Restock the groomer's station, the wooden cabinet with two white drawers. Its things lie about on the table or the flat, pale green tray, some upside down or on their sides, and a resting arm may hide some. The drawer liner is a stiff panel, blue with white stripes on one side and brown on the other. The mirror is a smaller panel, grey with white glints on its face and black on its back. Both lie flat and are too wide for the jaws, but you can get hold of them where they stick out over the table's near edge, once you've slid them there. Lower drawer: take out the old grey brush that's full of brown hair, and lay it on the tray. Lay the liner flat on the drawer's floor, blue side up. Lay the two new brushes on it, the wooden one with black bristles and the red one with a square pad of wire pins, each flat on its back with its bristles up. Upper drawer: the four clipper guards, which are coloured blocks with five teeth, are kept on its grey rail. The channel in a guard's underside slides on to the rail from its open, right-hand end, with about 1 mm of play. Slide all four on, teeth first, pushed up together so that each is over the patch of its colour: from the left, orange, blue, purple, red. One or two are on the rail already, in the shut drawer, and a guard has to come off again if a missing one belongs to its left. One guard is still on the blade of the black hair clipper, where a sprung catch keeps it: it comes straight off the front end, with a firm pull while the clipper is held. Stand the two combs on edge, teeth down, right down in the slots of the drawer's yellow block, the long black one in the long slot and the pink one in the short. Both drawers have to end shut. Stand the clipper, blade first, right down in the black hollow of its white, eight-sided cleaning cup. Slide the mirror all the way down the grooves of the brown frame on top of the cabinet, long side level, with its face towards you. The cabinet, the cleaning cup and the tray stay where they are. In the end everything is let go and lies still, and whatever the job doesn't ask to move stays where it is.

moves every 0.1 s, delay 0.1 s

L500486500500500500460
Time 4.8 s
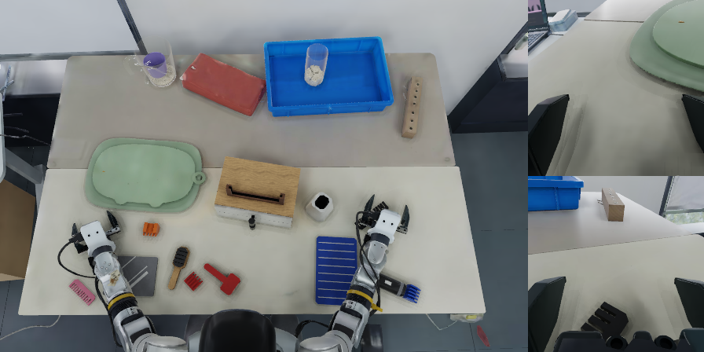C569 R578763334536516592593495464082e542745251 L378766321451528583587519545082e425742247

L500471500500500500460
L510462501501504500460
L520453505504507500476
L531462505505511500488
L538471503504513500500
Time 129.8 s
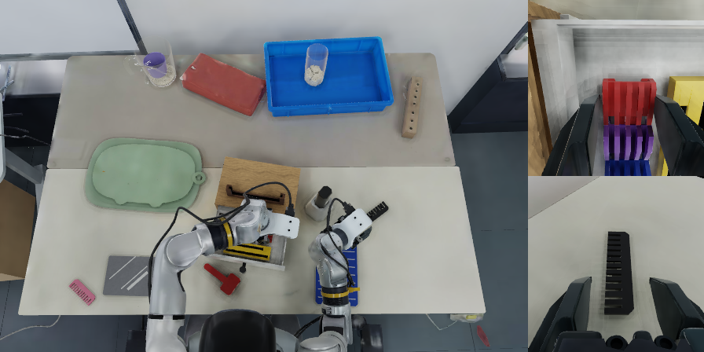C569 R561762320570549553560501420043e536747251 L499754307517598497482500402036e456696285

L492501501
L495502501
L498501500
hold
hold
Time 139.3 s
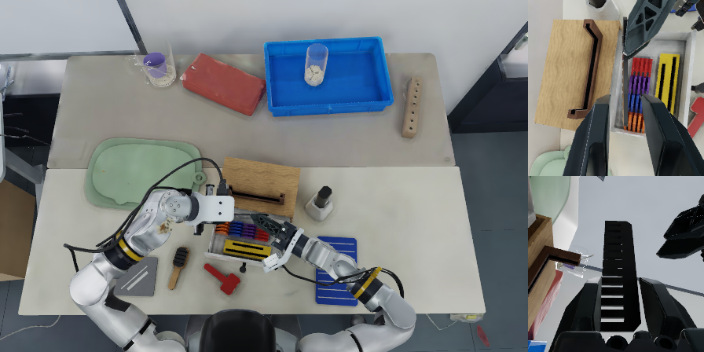C569 R488724311414502551485403480027e561718256 L479711310560578516497522403020e421684269

hold
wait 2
L504507501
L508512502
L511514501499500499500
L507509500
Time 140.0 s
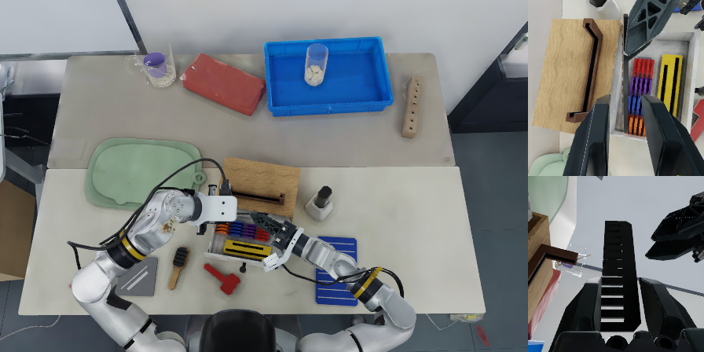C569 R488723311414502551486403479027e561718256 L480713310560578516497522403020e422684270

L506507500
L505507501
L506508500
L505508500
L505508500
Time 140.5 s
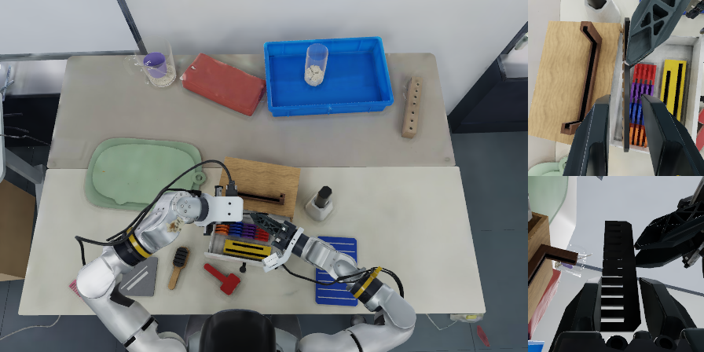C569 R488723311414502551486403479027e561718256 L483717311561578516498522403020e423686272

L505508500
L504506500
L502503500
L501502499
hold
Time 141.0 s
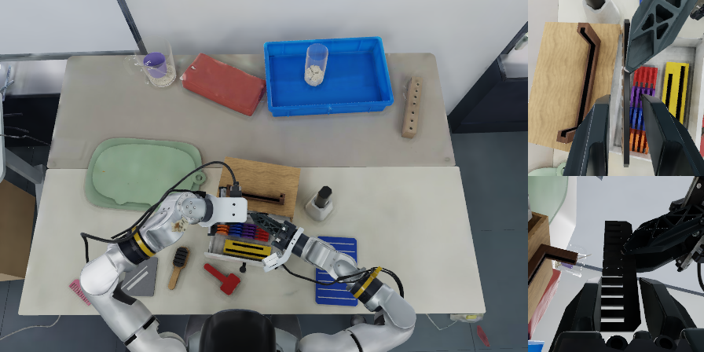C569 R488723312414501552486403479027e561718256 L485719311561578516498522402020e424687273

hold
hold
hold
L500501500499501500480
L500500500500500500480
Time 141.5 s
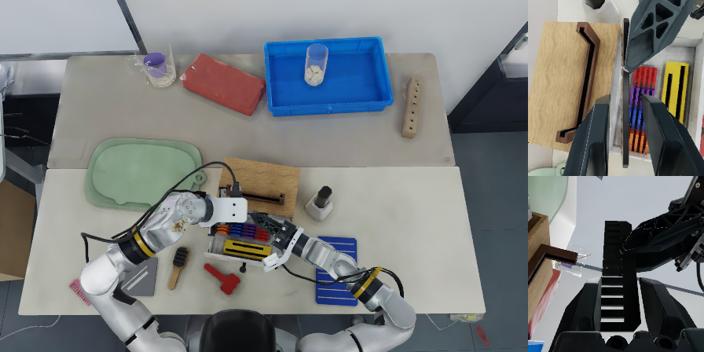C569 R488723311414501551486403479027e561718256 L485719311561578516498522402014e424687273

L500500500500500500492
hold
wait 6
R502500499500500501514
R503500498500500500513
R513500493500500500511 L499501499499501501497
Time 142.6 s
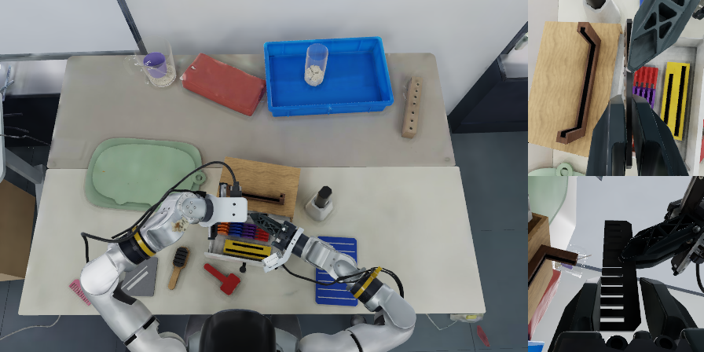C569 R488724311414501551486403479028e561718256 L485719311561578516498522402004e424687273

R521500486 L499501501
R530497485 L499509495497503504497
R533492487499497502500 L500517488494505508497
R525492493499497502500 L499517489495505508497
R526489500 L498520488495504508497
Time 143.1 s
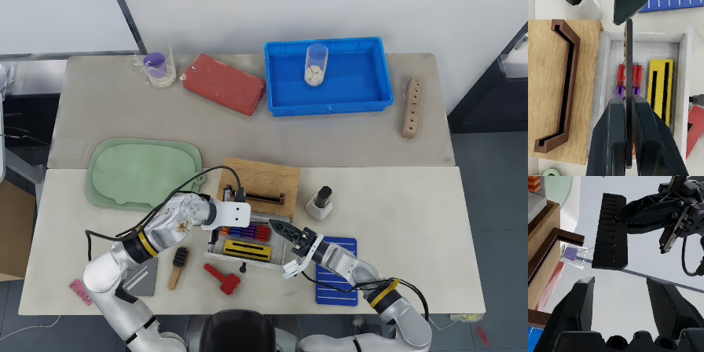C569 R499723308415502552484404478038e565710248 L485722308559580508492516402004e425687274

R530486505 L498524485494505508497
R534486508498501501500 L499527484493505508497
R521491505 L497528484494503506497
R509495501 L497526486497502504497
R502498500 L497523487498501503497
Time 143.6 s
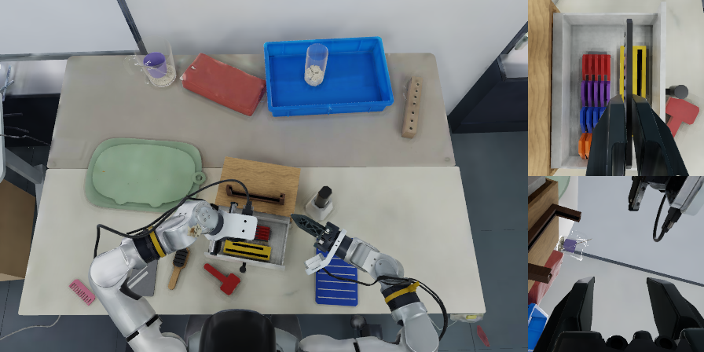C569 R510719310414502552485403479038e566704246 L485733300550586494483503402004e426689276

R502499500 L497518490
R501499500 L497513494
L498512497500499502497
L498511499500499503497
L498512500500499503497
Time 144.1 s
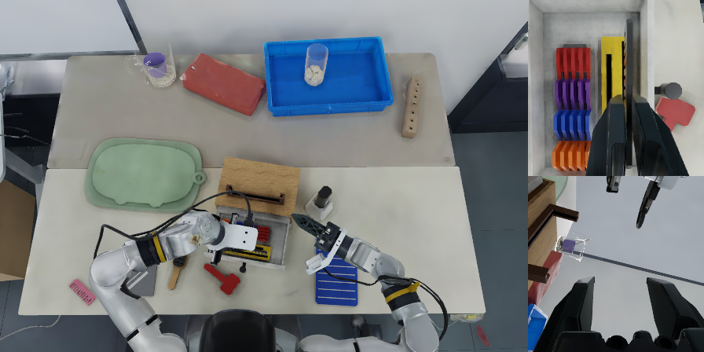C569 R510718309414501551487403479038e566703246 L485740296547588493481502402004e426691276

L499511500500500503497
L499511500501500503497
L499511501501499504497
L497509502501499503497
L498506501
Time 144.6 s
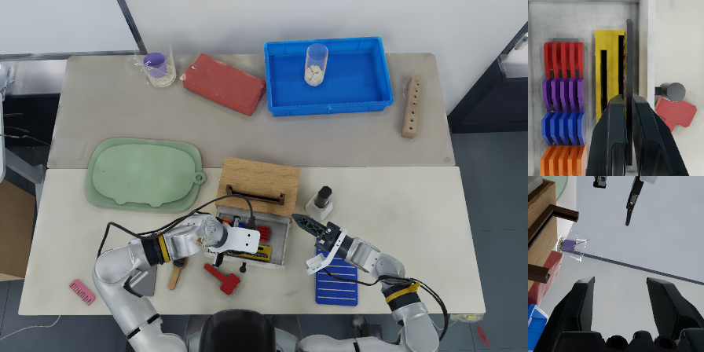C569 R511718309414501552487403480038e566703246 L485744295544589492481500402004e427692277

L498504502
L499502503
L499502503
L498502502
L499502502
L499501502
hold
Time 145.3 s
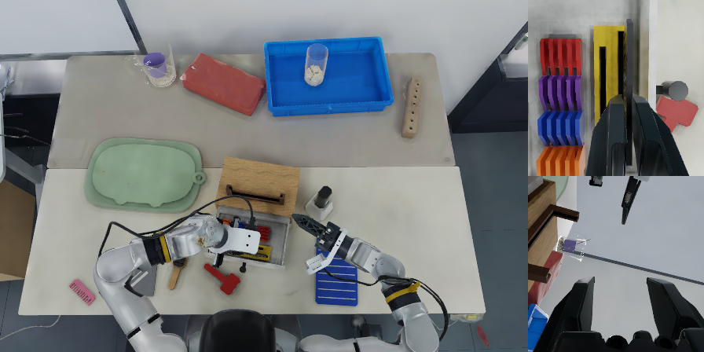C569 R511718309414501552486403480038e566703246 L485745295543590492482500402004e427693277

hold
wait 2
L500502501
L500503502501499501497
L500504502
L500505501
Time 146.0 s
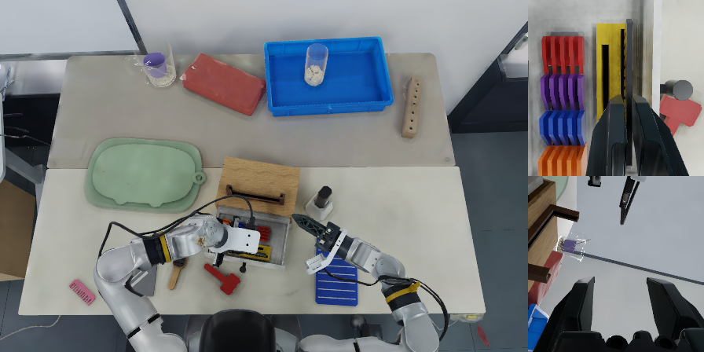C569 R511718309414501552486403480038e566703246 L485745296543590493482501402004e427693278

L500505500
L501505500
L502505500
L503505500
L503506500500500498497
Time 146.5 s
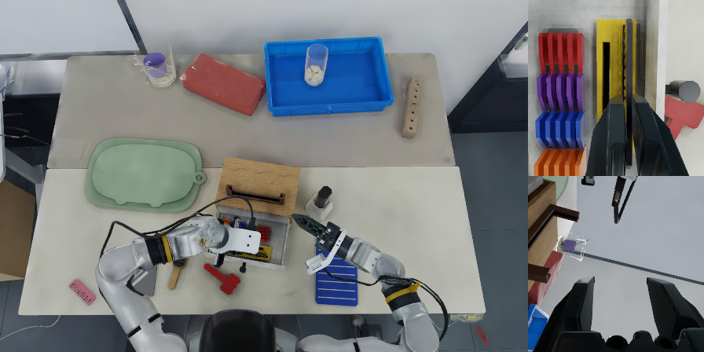C569 R511718309414501552486403480038e566703246 L485747296542590493483501402004e427694278

L502506500500501496497
L500506500500501495497
L498506501500500494497
L499503501500500496497
hold
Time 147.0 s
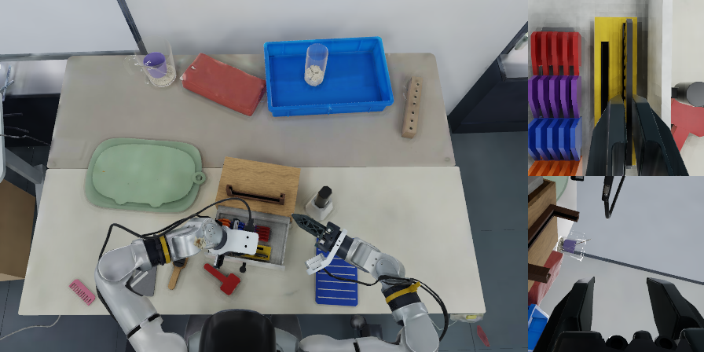C569 R511718309414501552486403480038e566703246 L485750296548588493482501402004e426697277

hold
hold
hold
L500498500500500500514
L500495500500500500507
L499484501
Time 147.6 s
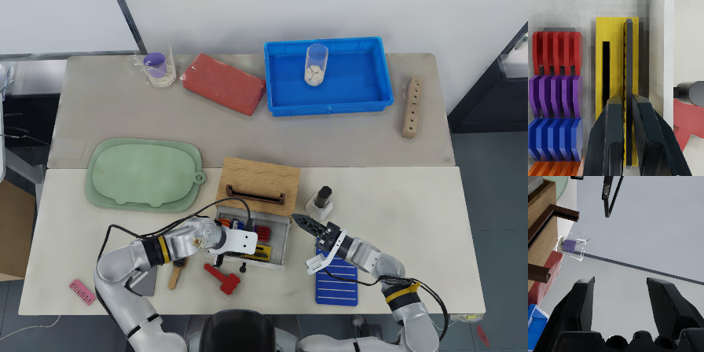C569 R511718309414501552486403480038e566703246 L485750296549587493482502402010e425697277

L498473500499499499500
L489469503498496494500
L481471504496492490500
L471478506497489488500
L469485505497489488500
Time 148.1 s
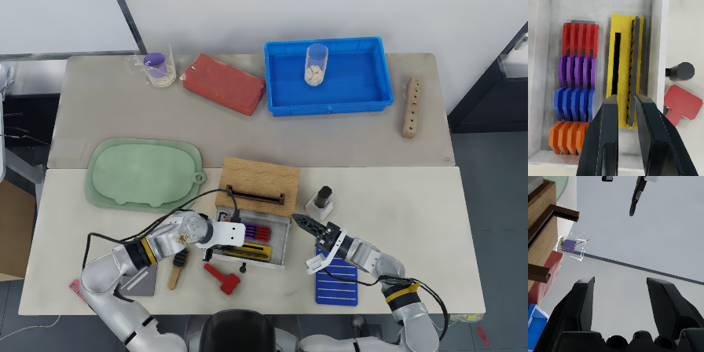C569 R511718309414501552486403480038e566703246 L478741299553584496490502400011e420693272

L471490504498490490500
L471493503500490491500
L467496503501488492500
L463498503502487493500
L478499501501492495500
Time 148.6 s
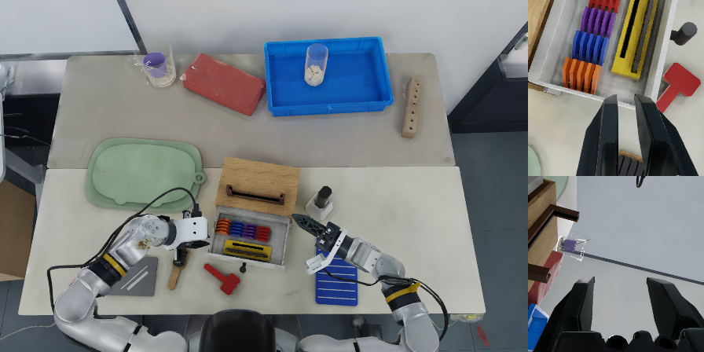C569 R511718309414501552486403480038e566703246 L462738301563577507509501400011e411693259

L477502499501492495500
L472505498501491495500
L461507498502487495500
L475504499502492496500
L475505498502491495500
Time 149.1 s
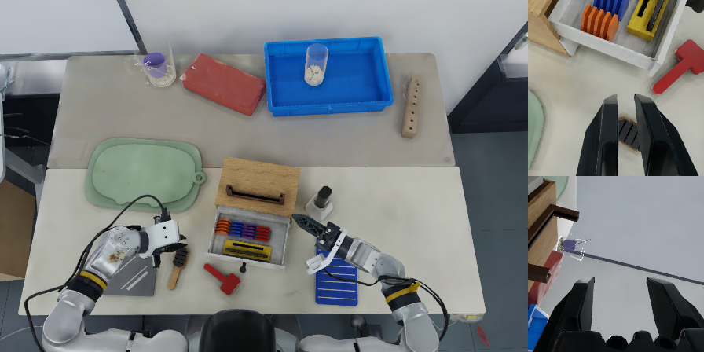C569 R511718309414501552486403480038e566703246 L448740300565574518524504403011e408692249

L471507497503490495500
L461510495503486494500
L474506498503490496500
L473506497503489495500
L469508495504487495500
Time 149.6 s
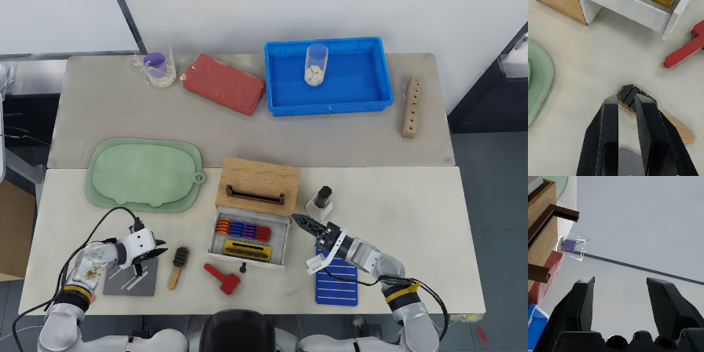C569 R511718309414501552486403480038e566703246 L436744298566569530536506407011e407692244

L460511492504484495500
L459510492505484494500
L458510491505483494500
L462509491504484495500
L462509490504483495500
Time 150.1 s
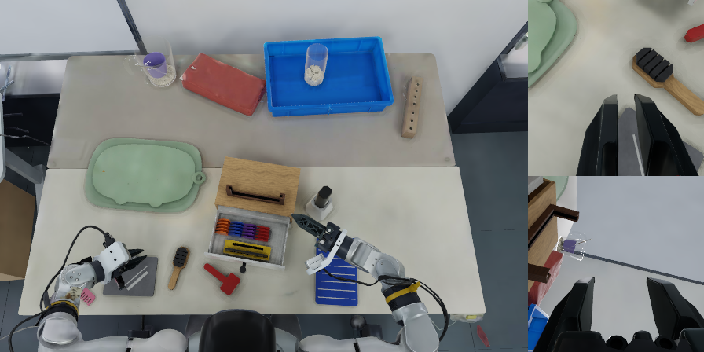C569 R511718309414501552486403480038e566703246 L421749294563562546555507416011e406694243

L460510488504481495500
L466508490504483496500
L466506489504482496500
L463507487503480496500
L460509484502476495500e497515484
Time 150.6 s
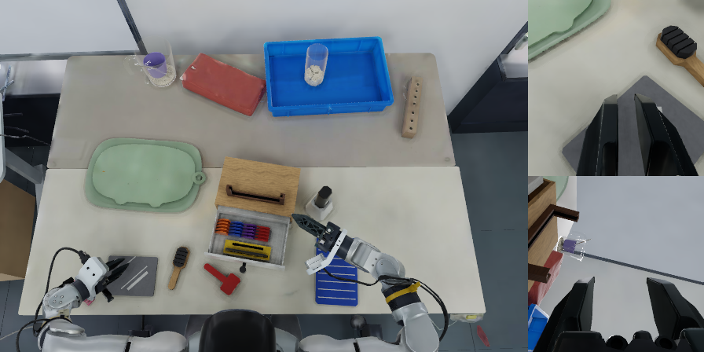C569 R511718309414501552486403480038e566703246 L408753289556554562572504431011e405699243

L461504487503475496500
L467497495506476496500
L472493503508477497500
L474495500505477497500
L476497497503477497500
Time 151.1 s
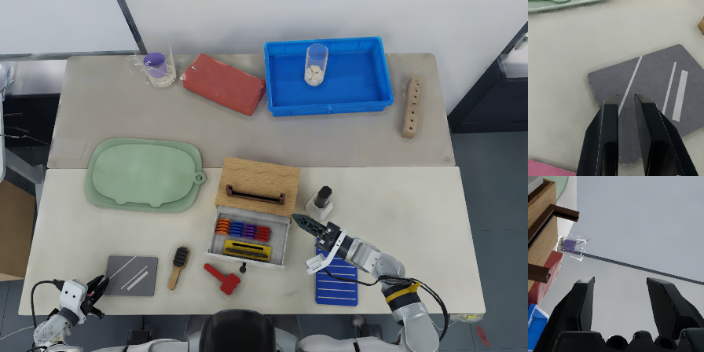C569 R511718309414501552486403480038e566703246 L395758281535550579592498460011e405704234

L479500494501476496500
L482501493501476497500
L484502492500475497500
L485502491499475497500
L487502491499476498500
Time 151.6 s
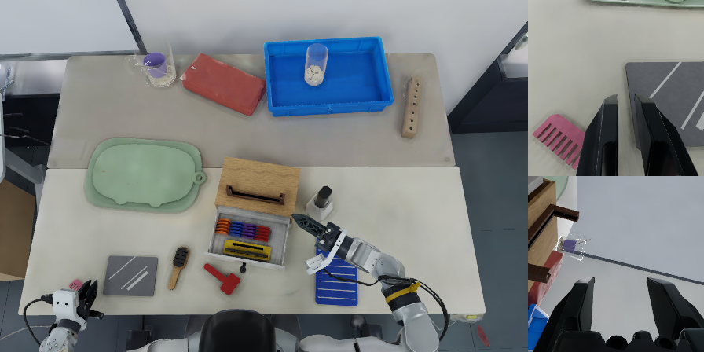C569 R511718309414501552486403480038e566703246 L388758278508548588600494494011e405702229

L488502492499476499500
L490502492498476499500
L491504489497476499500
L492504489497476500500
L493504488497476500500
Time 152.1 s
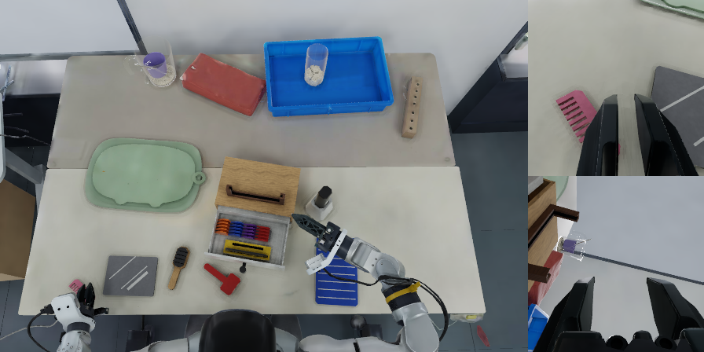C569 R511718309414501552486403480038e566703246 L385758277479548585596492528011e405699227

L495506485495476501500e501498492
L497507483494476500500e502500489
L499505486495477501500
L501504491496479501500
L500507486495478502500
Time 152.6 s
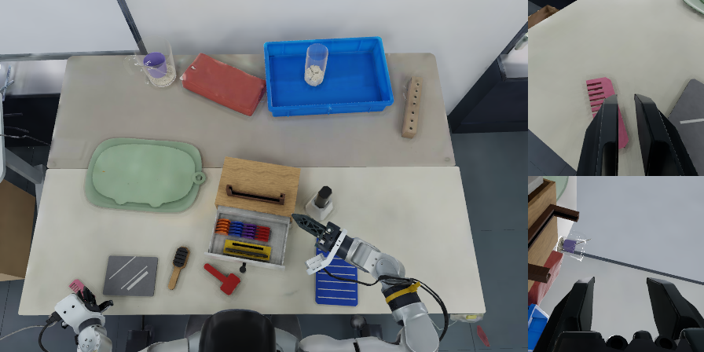C569 R511718309414501552486403480038e566703246 L382758274449549571579495561011e406699226

L501508482494477502500
L502508483494485501500
L502508486494494500500
L501507489495499499500
L502506491496500499500
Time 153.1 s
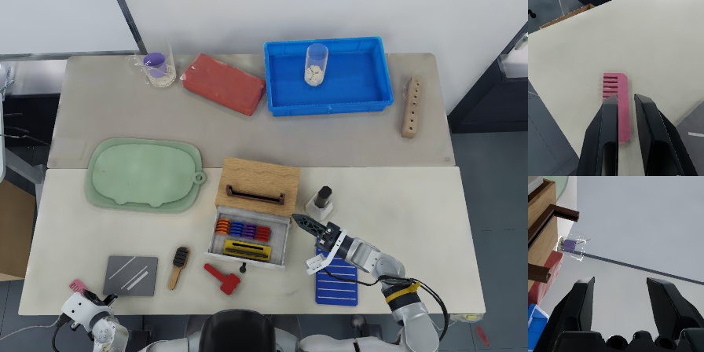C569 R511718309414501552486403480038e566703246 L382758271433548557564498577011e406703225

L501506491496500499500
L501506491496499499500
L501504493
L501503496
L500502497
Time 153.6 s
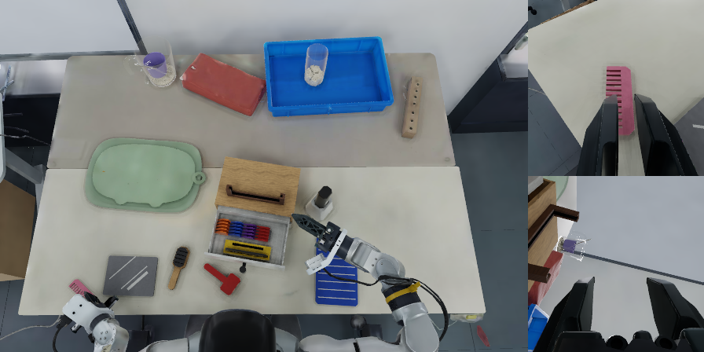C569 R511718309414501552486403480038e566703246 L383759270434550556564499577011e406703225

hold
hold
hold
L496507502500500500532
L494513504500500500532
L492515505499500500520
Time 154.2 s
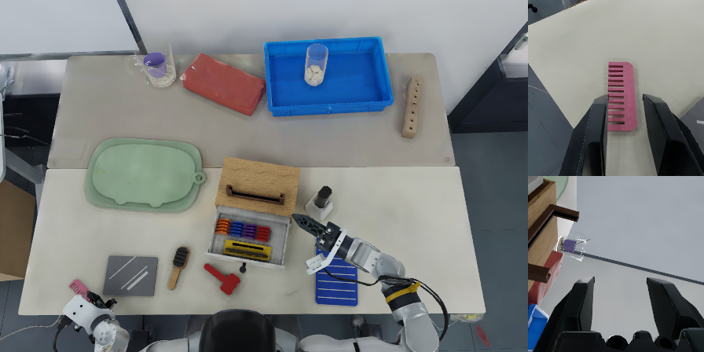C569 R511718309414501552486403480038e566703246 L383761270434551555564499577031e406703224

L494511502
L495509502
L496508502
L496508503
L496507502
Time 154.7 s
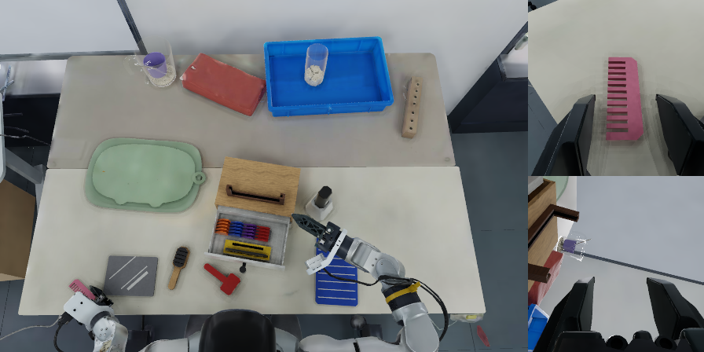C569 R511718309414501552486403480038e566703246 L381766271434552555564500577043e406708223

L496507503
L496507503
L497506503
L498503502e502506495
Le502504495
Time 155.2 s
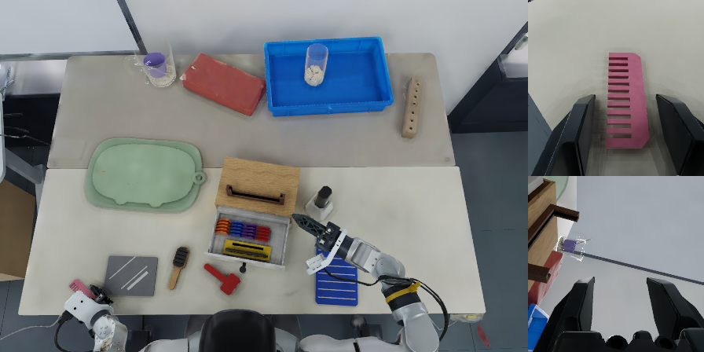C569 R511718309414501552486403480038e566703246 L379769272434552554563500577043e407711223

L500499502
hold
hold
hold
R494508496493500497482 L500499501501500500460
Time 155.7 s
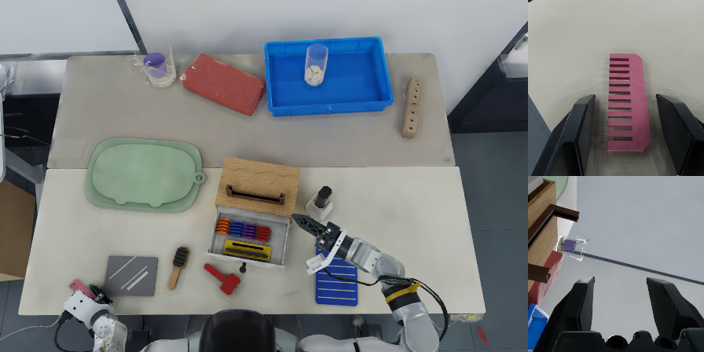C569 R511718309414501552486403480038e566703246 L379769272434552554563500577043e407712222

R488516493486501494482 L500500501501500500460
R483519490480501494489 L500498501501500500471
R483520490478501494500 L500495501500501500474
R484518491478499494500 L502485502500501500474
R486517491477498494500 L503475505501501500474
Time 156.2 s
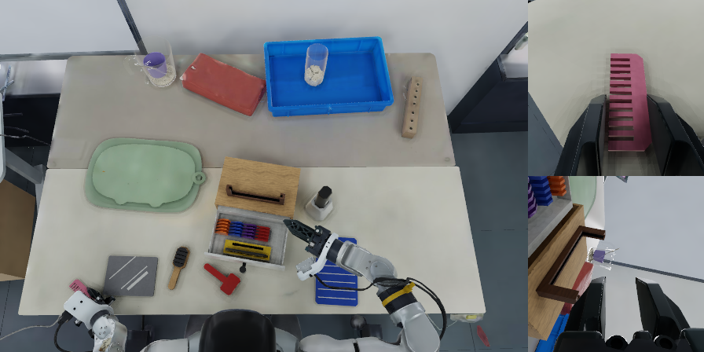C569 R506724306416520551477403501021e566702246 L379768272434552555564501577027e407711222

R488515491478497495500 L515476514504504497490
R490513491479496495500 L527482522505508494490
R492510493484496496500 L527490521504508493490
R495509495486497497500 L528492520504509494490e500498500
R496508495486497496500 L531494521504509494490e500502499
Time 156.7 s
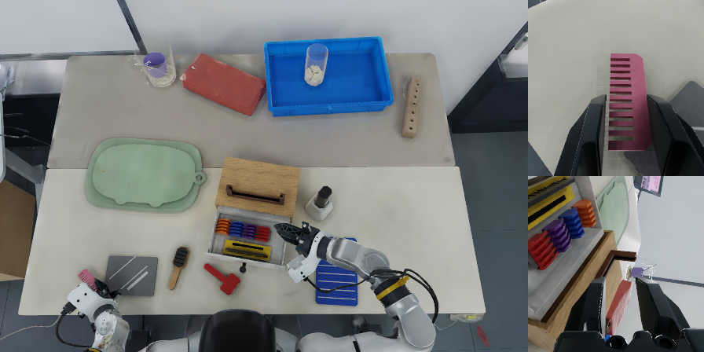C569 R502729303417540539469409526021e565705250 L387761278443554562571496570027e406704225

R495507496486496496500 L537493525504512493490
R496505497490497498500 L527494518502509496490
R499504498494498499500 L527493517502509496490
R500502498 L531491519504511495490
R499500498 L538490523504513494490
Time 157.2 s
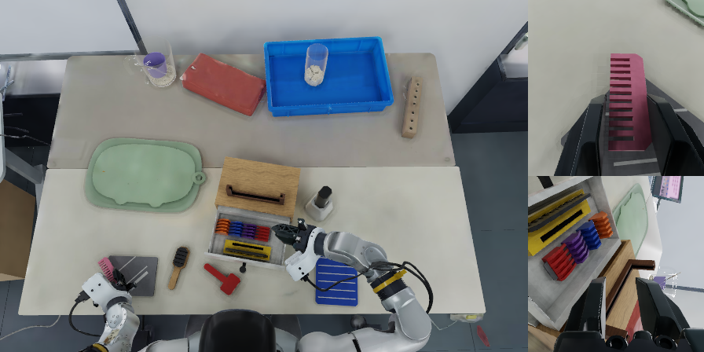C569 R501732302418549530463415538021e564706253 L399759285456556570579488560027e406704226

R498499499 L528493516503509496490
R498499499 L529493515502510496490
L532491515502511495490
L539488519503513494490
L528491513502509495490
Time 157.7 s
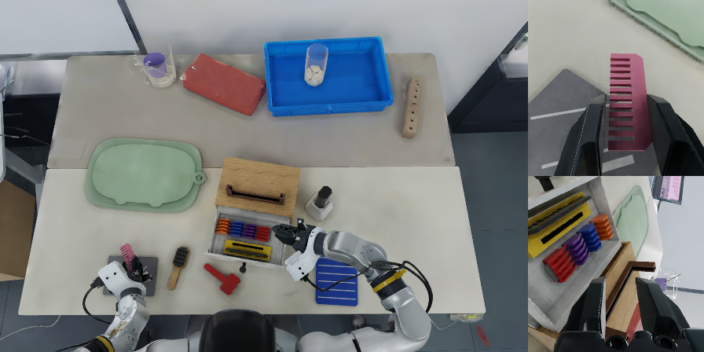C569 R501731302418549529463415538021e564706253 L412756293471555579586480546027e405705228

L528491512502509496490
L532489513502511495490
L539485517503513494490
L528491510501509495490
L528490509502509495490
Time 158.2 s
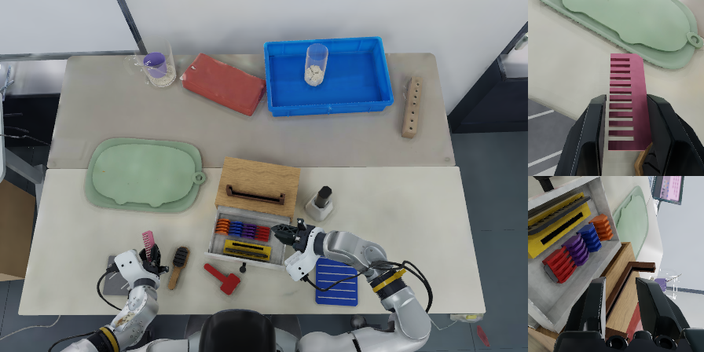C569 R501731302417549529463415538021e564706253 L424751299488553584591473530027e405707231

L532488510502511495490
L540484514503514494490
L541484512502515494490
L541484510502515493490
L539485509502514494490e502513510
